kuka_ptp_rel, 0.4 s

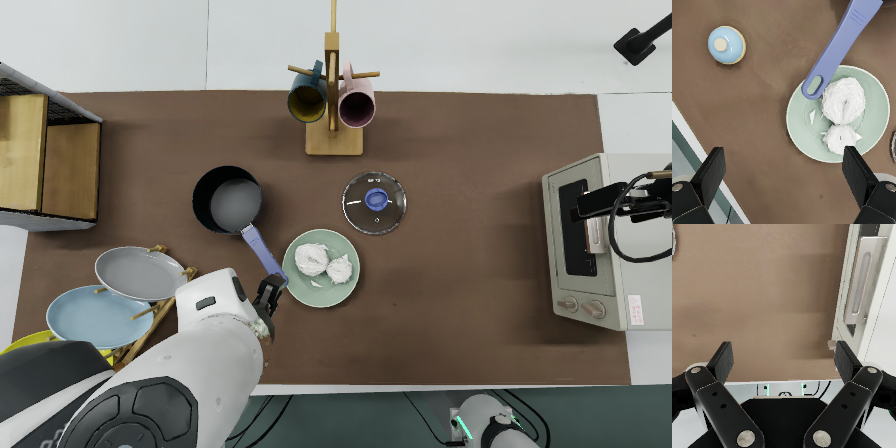R joints 1 -1 -3 -94 -1 86 2, 519 -413 322, -13 -2 -99, -2 -100 2, 88. L joints -36 -18 -8 -123 0 106 -106, 360 120 246, 1 3 -100, 91 -40 0, 88. Camera 458 -4 749, 12 0 -99, -1 -100 0

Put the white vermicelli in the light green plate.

L: PTP_REL {A1 -0.02, A2 -1.07, A3 0.14, A4 -0.71, A5 -0.05, A6 0.01, A7 0.39}
L: GRIP(87.6)
